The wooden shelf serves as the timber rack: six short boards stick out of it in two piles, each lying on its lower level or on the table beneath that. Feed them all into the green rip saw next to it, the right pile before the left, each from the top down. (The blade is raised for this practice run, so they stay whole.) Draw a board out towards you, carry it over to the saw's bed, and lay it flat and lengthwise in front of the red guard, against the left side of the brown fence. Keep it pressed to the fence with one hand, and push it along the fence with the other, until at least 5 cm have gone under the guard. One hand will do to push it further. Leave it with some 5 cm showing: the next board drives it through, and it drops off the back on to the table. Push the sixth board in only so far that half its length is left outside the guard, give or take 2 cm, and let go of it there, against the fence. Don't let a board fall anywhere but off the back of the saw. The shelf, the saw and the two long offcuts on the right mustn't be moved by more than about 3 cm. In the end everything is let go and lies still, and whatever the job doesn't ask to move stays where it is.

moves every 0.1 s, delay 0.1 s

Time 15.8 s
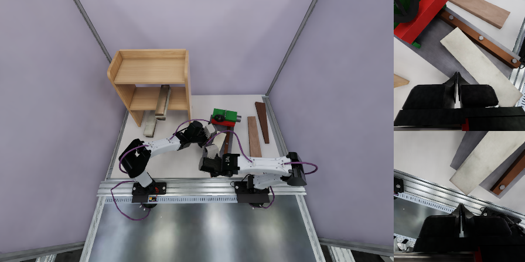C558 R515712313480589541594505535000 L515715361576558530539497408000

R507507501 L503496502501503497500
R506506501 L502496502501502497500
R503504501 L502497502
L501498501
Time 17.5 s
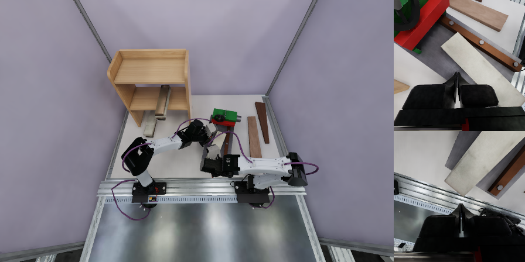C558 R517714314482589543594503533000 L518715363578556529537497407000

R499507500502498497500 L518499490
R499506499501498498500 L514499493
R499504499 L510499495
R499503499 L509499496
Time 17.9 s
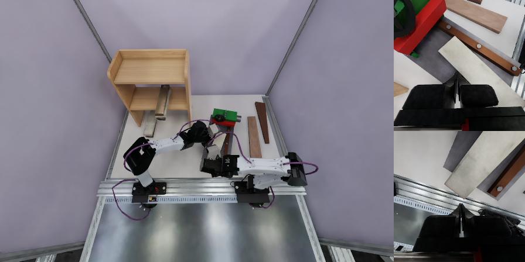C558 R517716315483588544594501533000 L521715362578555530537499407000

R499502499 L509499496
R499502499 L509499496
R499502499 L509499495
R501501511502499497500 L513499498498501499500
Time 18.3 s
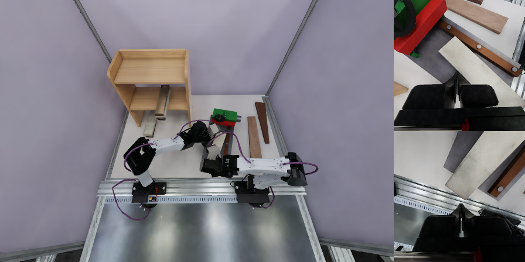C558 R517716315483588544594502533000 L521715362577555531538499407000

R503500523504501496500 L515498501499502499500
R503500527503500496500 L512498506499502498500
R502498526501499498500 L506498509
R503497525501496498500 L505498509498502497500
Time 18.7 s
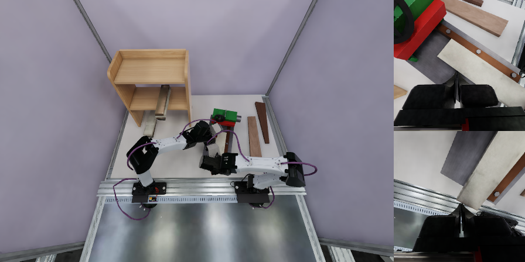C558 R518717319486588545595499532000 L524715363577555531538499408000

R504498527502495497500 L505498510497503496500
R504497528504494498500 L506498510497503496500
R502495528506492499500 L506498509497504497500
R502494531509494501500 L505498509499504498500
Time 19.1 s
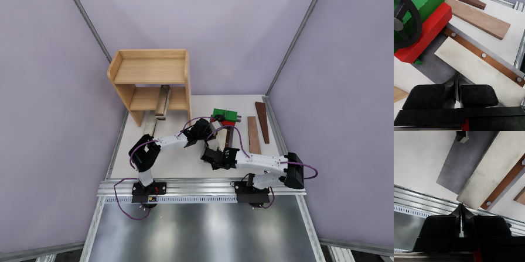C558 R519717326486589544594497534000 L525715368578554532539497408000

R502493533511495503500 L505499508500504498500
R502490537515500506500 L505498507501504498500
R502487541519503509500 L505498507501504498500
R503485545522506511500 L505499508501504498500
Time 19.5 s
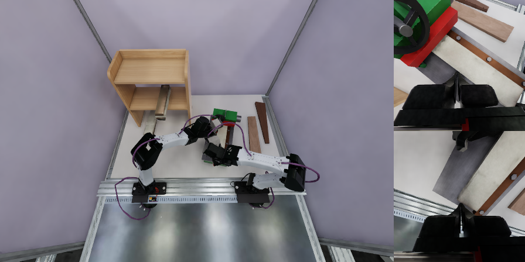C558 R520717332483586548593497538000 L526715371578553533540498408000

R504483549524508512500 L505499508500504498500
R506482552525510511500 L505499508499504498500
R507481554526511510500 L505499506499504498500
R508484555525512508500 L499497504496504498500
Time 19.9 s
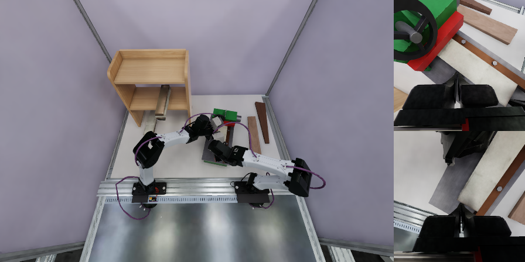C558 R522717342478576561595501533000 L527715375578552534541499409000

R511486556524513507500 L494495502494503499500
R513488557521514505500 L475494500491498504500
R500500500500500500500 L500500500500500500500
R500500500500500500500 L500500500500500500500
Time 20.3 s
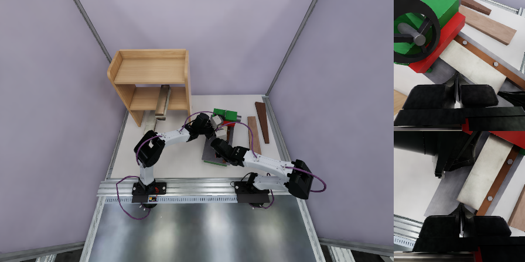C558 R525716351481567572597501525000 L527715376578553532540496408000

R497502484495496498500
R496500488496496499500 L497500502
R498500488496497500500 L497498501
R498499485496497500500 L497498500
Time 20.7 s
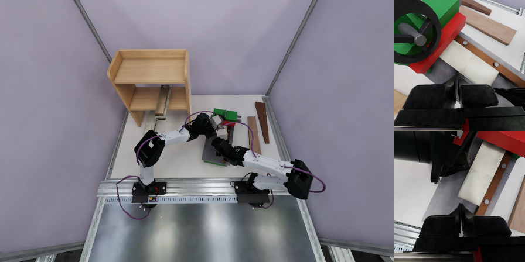C558 R525716352482566573597499524000 L527715376579553532540496408000

R498498483496497500500 L498497500
R498497482496498500500 L498496499
R499496483496499500500 L498495498
R499496487497499500500 L498496498
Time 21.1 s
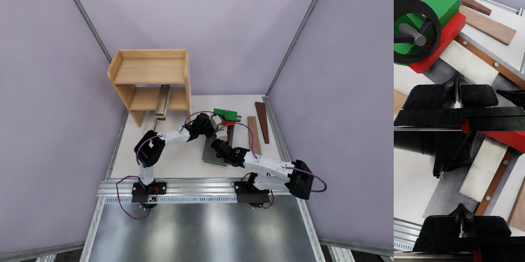C558 R525716349482567572597499526000 L527715376579553532540496408000

R499496490497499501500 L498496498
R499496493497499501500 L498496498
R498496494497499501500 L498496498
R498496494 L497496498
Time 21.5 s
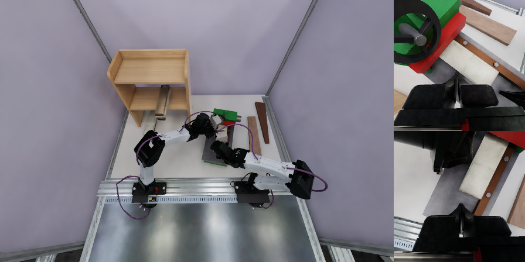C558 R525716347482567572597499525000 L527715376578553532540496408000

R498496494 L498496498
R497496495 L498496498
R496496497 L498496499
R495496499 L498496498
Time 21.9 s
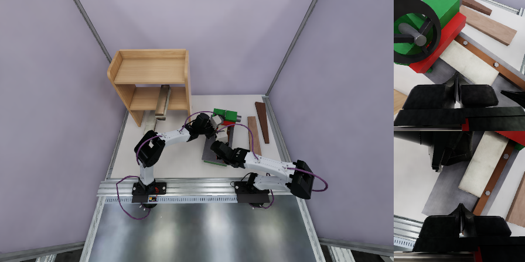C558 R526716346483569571597498525000 L527715376578553532540496409000

R495496500 L498496498
R496496501 L498496498
R496496502 L498496499
R497496502 L498497499
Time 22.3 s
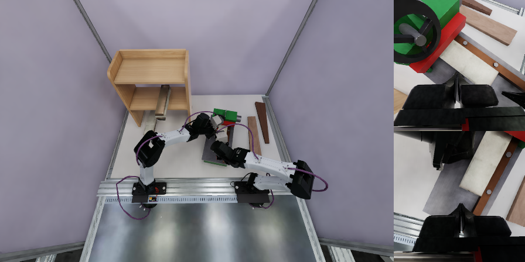C558 R525716345482570569596499526000 L527715376578553533541497409000

R497497503 L498499500
R498497503 L498502500
R498498502 L498504500
R498498502 L498504500
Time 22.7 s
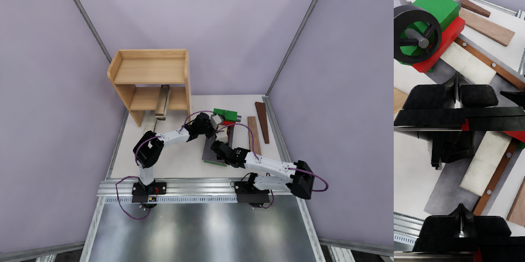C558 R525716345481570569596499526000 L527713376579552533540497409000

R498498502 L499503501
R499498502 L499503501
L499502501
L499502501
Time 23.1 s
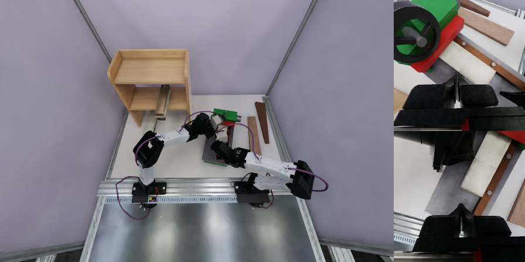C558 R525715345481569570596500526000 L527713376579552532540497408000

L499503502
L499503502
R500498507502500500500 L490503503499498503500
R499497513504500500500 L481504504499496506500
R501498519504500500500 L471502502497493508500
R503500523504501499500 L462496503496490509500
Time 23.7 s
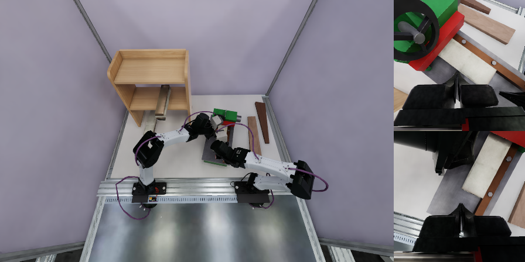C558 R524714347479567571596502527000 L526715375577555532540496409000

R505502526504501498500 L455488503496487509540
R505504526503500498500 L453483502496485509540
R503501529503500498500 L450481499496483510540
R503498532503500499500 L447482497495482510540
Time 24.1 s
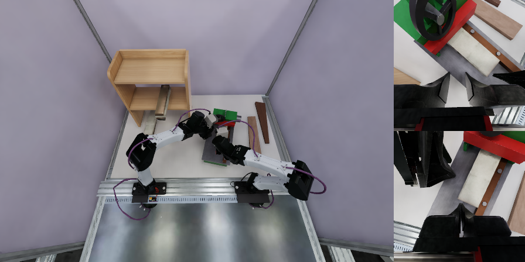C558 R525713354481563575597501523000 L515710375571561536549496413039

R504499535504500499500 L443481496495481510539
R507502538504501498500 L439482496494480509526
R509504538503502498500 L437478496495478508500
R508504538502502498500 L437475495496477507500
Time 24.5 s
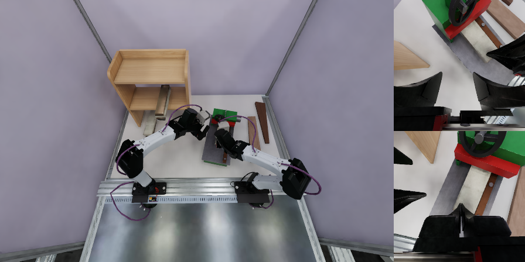C558 R527712365484560578598500519000 L501702374561566544561496421079

R509506534500503497500 L438473495497476506500
R510509530499503497500 L438471495498476505500
R511514518494503497500 L438471497499475504500
R511517508490504497500 L438470498500474503500
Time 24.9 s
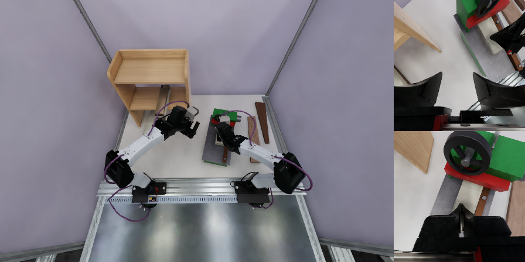C558 R530712375490559580599499514000 L484693371549568554576497435079

R509516490485502496500 L440468500501473501500
R507514474481500495500 L441466502503473500500
R511508446475496493500 L444464506505473499500
R516503423471494491500 L446463508507473499500
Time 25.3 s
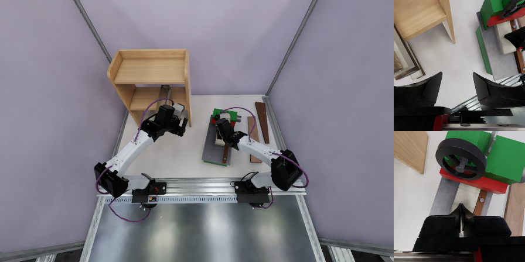C558 R531712376493565576599498511000 L467685370536568564589497454079

R519494402471489491500 L450463512508475498500
R521486392471487492500 L452463516509476498500
R523484393473485493500 L457464523511478498500
R524484396474484494500 L461464528513480498500
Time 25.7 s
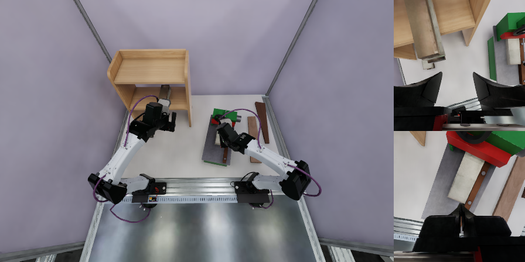C558 R533705353487578562597497523000 L453676372522563574596497474079

R522489409478484495500 L467468529512483500500
R521492421481486496500 L470468531513485500500
R516496444487489497500 L477472528511489501500
R511500462491492497500 L483480524508492501500
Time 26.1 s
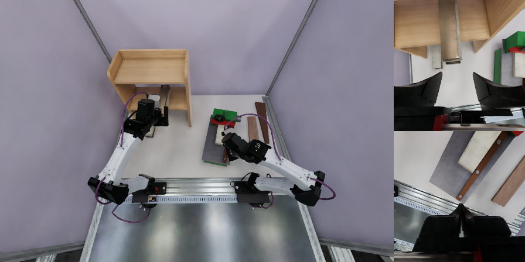C558 R535697329476584548592503540000 L444671377512558580599497488079

R509505478494496496500 L490486519505494501500
R507507487495498495500 L494488516505496501500
R507507491495500496500 L495487514505497501500
R507507493496500496500 L495486513506497501500
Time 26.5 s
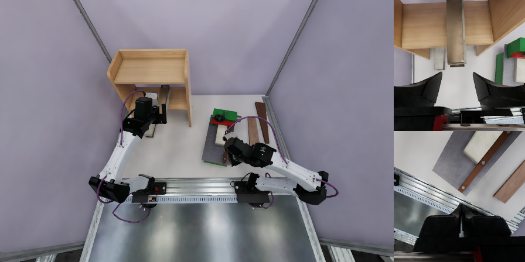C558 R536696324474586545589504545000 L441670379509557581600497491079

R506506494496500496500 L496486513505497501500
R506506494496500496500 L496486513505497501500
R505506495496500496500 L496487512505497501500
R503505496497500497500 L496492508504498501500
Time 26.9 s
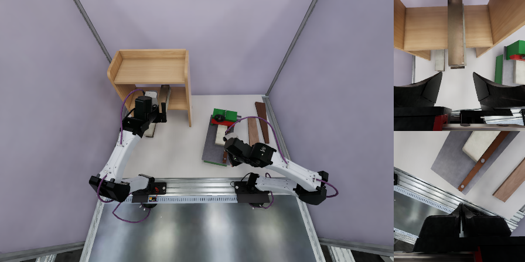C558 R537696323475587543589503545000 L441668381508555583600497492079

R502503497 L497496504
R501501499 L499499501
hold
hold
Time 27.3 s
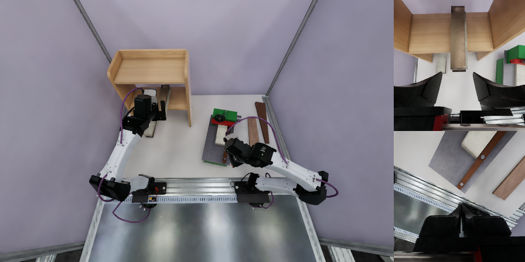C558 R538697322476588542590503544000 L440667383506553585600498494079

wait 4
R494504512504505501500
R488509524507510501500
R482513535510514502500
R479518543512517502500
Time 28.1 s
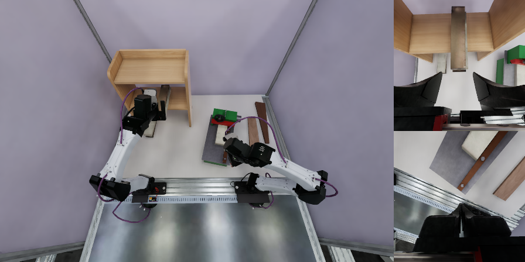C558 R537697324477587544591503542000 L440667383506553585600499494079

R479521547514519503500
R479520550515521505500
R480520551516521506500
R481518551517521507500
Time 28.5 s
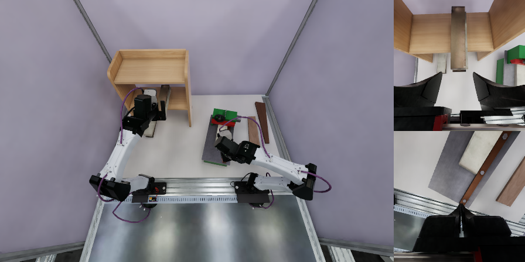C558 R530704334484583553596499529000 L440667383506553585600499494079

R484519549517519506500
R488520546516518505500
R494518536513513503500
R499516526509509500500
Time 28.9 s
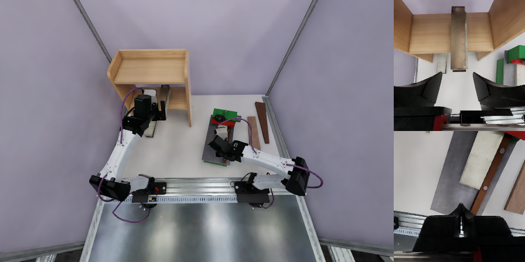C558 R525711345490577563599500515000 L440667383506553585600499494079

R503511521509507499500
R505508519509506499500
R507506516507505498500
R508504512506505498500
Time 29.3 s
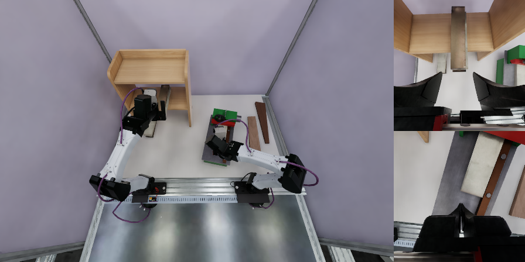C558 R523714350492573568599500511000 L440667383506553585600499494079

R508503509505504498500
R508503507504503498500
R508503516505502498500
R509503524507502497500
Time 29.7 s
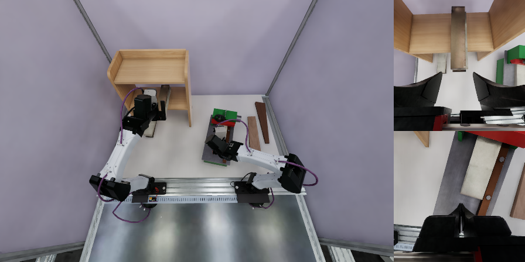C558 R523714351493572569600501510000 L440667383506553585600499494079

R510502533508501497500
R508500538508500498500
R508498541508499499500
R508496542508499500500
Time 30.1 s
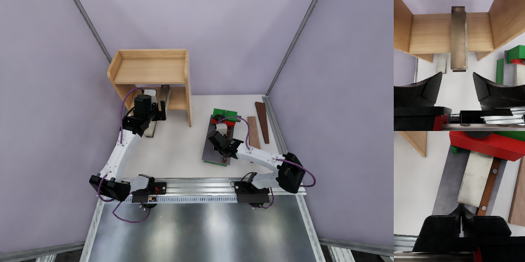C558 R526714360495568573600499507000 L440667383506553585600499494079

R506493542507498501500
R505490541507498501500
R505494535505498501500
R504497530503498500500
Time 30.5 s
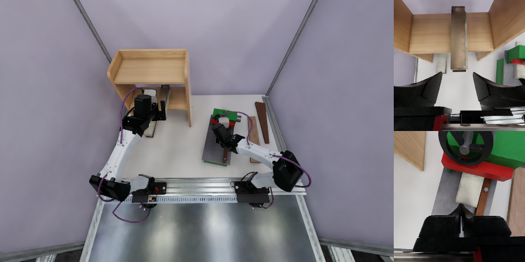C558 R529713372497563577600499505000 L440667383506553585600499494079

R505502519499497499500
R506506510495498498500
R500500500500500500500
R500500500
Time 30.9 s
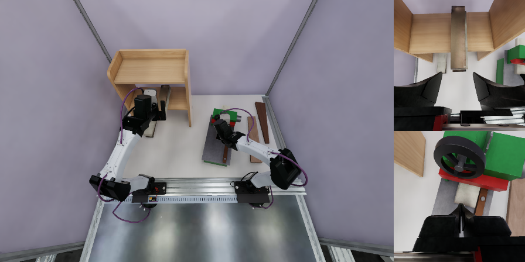C558 R530712377496562578600500505000 L440667383506553585600499494079

R498500498
hold
R500498497 L500499498
R498496495 L500498497
R497494493 L500497495
R497492492 L500496495
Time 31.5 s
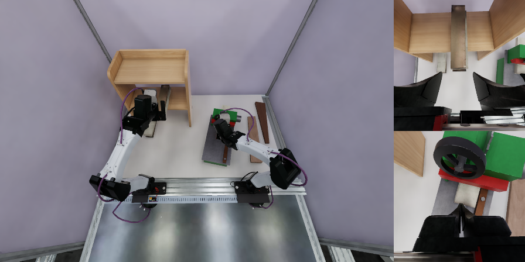C558 R530713376497563578600499505000 L440667383506554584600499494079

R497489493 L500494494
R498487496 L500493495
R498486498503501502500 L500493495
R498485500503501502500 L501492496
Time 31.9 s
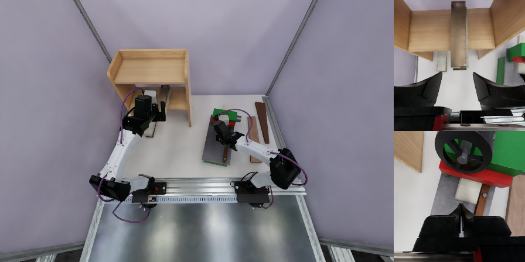C558 R530714374497565576600497506000 L440668382506555583600499494079

R498485501503501503500 L501491497
R498485501503501502500 L501491497
R498485502504501503500 L501492497
R498487502504501502500 L501492497
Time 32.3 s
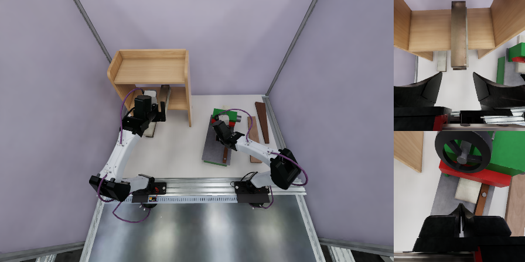C558 R530713374497565576600498505000 L440668381506555583600499494079

R498491501503501502500 L501493498
R499496501 L500495500
L499497501
L499498502
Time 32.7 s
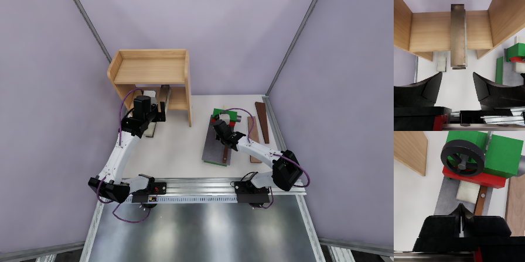C558 R529710374497562578600499505000 L440666381507553584600499493079

hold
hold
L499502501
L500502501
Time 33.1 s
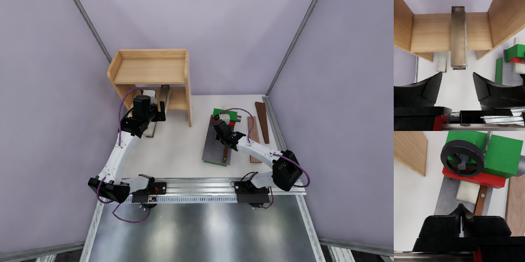C558 R529710374497562578600499504000 L440665381506553585600499494079

L500502501
L500502501
L500502501
L500502501
R502502481493496498500 L501505514502501500500
R505503462486493495500 L503507527505501500500
R509500440480489494500 L503511540506501500500
R511495426477486494500 L504514547507501500500
R515492417476484494500 L502519547506501501500
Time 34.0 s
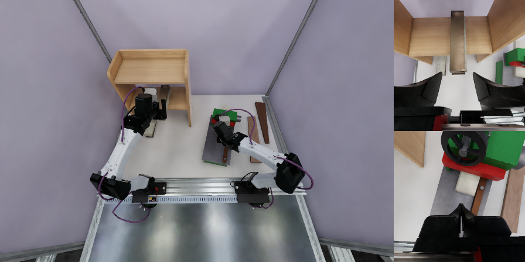C558 R530709366495568573599497510000 L441667387506551586600498494079

R518492411474483494500 L502520544505501501500
R520493410474482494500 L501518537505502501500
R521493410474481495500 L500516532504502501500
R520493418477482496500 L500511521503501500500
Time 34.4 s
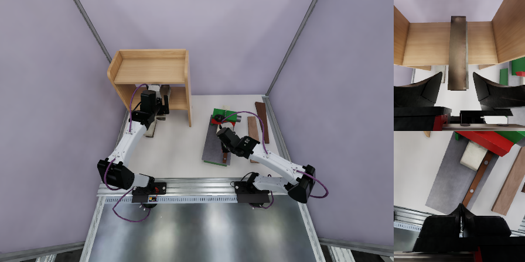C558 R533702344485579559596498527000 L441672399504549587600499496079

R519492426479483497500 L501507513
R514495446485487497500 L501504507
R510498464490490497500 L501502504
R508503478493494497500 L501503504501502500490
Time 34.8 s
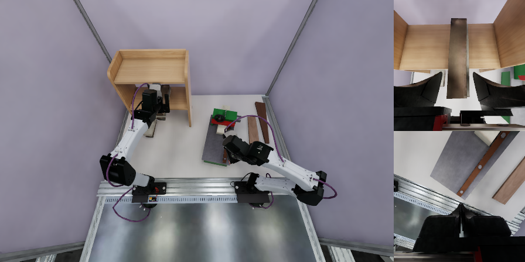C558 R536696327475585546591503542000 L441674402504548588600499496079

R506505486494497497500 L501503503501502500490
R504504490495498498500 L501503503501502500492
R503504491495498498500 L500504503
R502504492495498498500 L500505502
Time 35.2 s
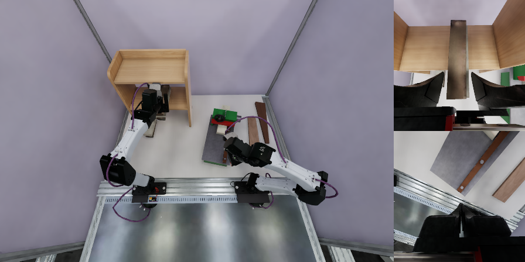C558 R537696324475586544590503544000 L442673403504547588600499496070

R502504492495498498500 L499506501
R502503493496498498500 L499504500499500500467
R502503495497499498500 L499502500499500500467
R501501498 L500501499499500500475
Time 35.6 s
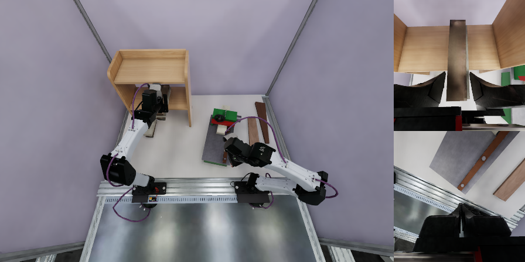C558 R538697322476588541589504545000 L442674403505547588600499495056

L500501499499500500488
L500501499499500500488
L500501499499500500488
L500491496
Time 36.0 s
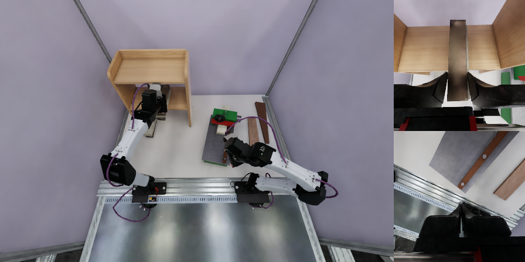C558 R538697322476588540589504545000 L441674403505547588600499494050

L500481493
L499481493
L500483494
L500486497
L501486498
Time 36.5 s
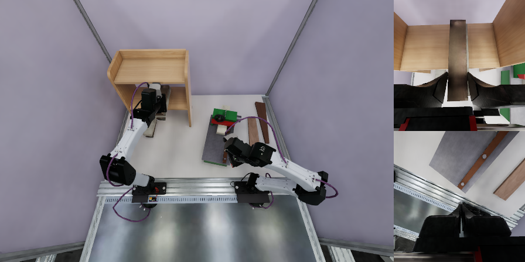C558 R538697322476588540589504545000 L441673402505549587600500494050

L501486499
L501486499
L501487499
L501489500503499499490
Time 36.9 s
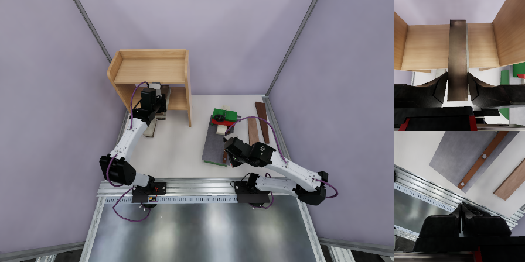C558 R538697322476588540589504545000 L441672401505550587600500494050

L500492501
L500495501
L500495501
L499495501
L500495501
L499495500
L500496500
L500497500
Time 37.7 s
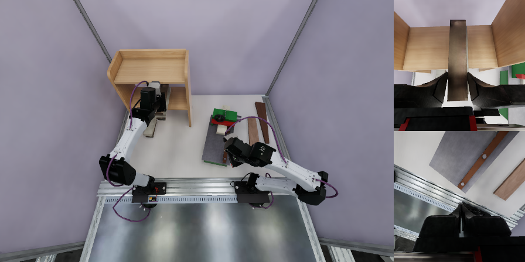C558 R538697322476588540589504545000 L441671401505549587600499495050

L499497500
L500497500
L500497500
L500497500
